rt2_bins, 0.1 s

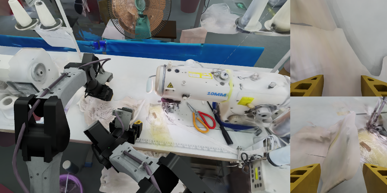R 403 86 72, 87 -24 -42, -22 -97 9, 49. L 534 245 40, 29 -11 -95, -23 -97 4, 42. Camera 94 -8 670, 59 7 -80, 13 -99 0

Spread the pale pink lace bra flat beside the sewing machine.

0 127 126 127 133 126 126 120 128 128 128 128 128 129 140
